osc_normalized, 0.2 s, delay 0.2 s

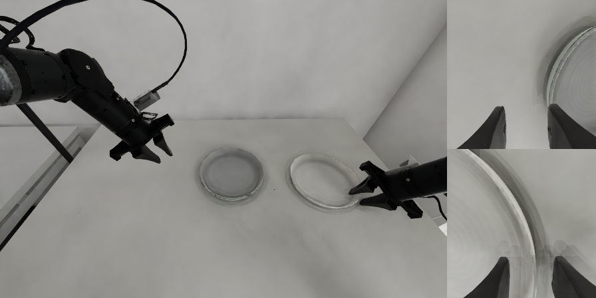R 325 -325 28, 28 29 -91, -66 -64 -41, 26. L 383 170 121, 16 -33 -93, 40 -84 37, 25. Camera 87 21 430, 71 0 -70, 0 -100 0

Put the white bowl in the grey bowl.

[-0.002, 0.000, 0.003, 0.000, 0.000, 0.000, 0.42, -0.005, 0.036, -0.013, -0.003, 0.003, 0.015, 0.43]
